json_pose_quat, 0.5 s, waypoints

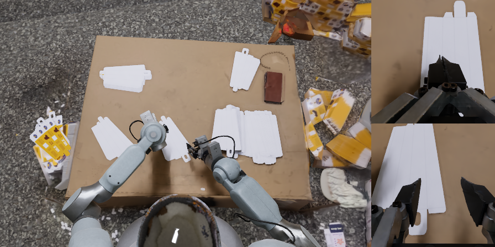R 474 -35 77, 58 43 -69, 48 -87 -13, 45. L 520 114 77, 35 1 -94, 43 -89 15, 0. Camera 70 0 1389, 35 0 -94, 3 -100 1
{"right": {"position": [0.474, -0.035, 0.077], "rotation": [0.157, -0.897, -0.206, -0.359], "gripper": 0.045}, "left": {"position": [0.520, 0.114, 0.077], "rotation": [0.039, 0.956, 0.232, 0.173], "gripper": 0.000}}

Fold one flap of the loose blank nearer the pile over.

{"right": {"position": [0.491, -0.006, 0.045], "rotation": [0.161, -0.897, -0.210, -0.354]}, "left": {"position": [0.537, 0.098, 0.041], "rotation": [0.032, 0.953, 0.263, 0.146]}}
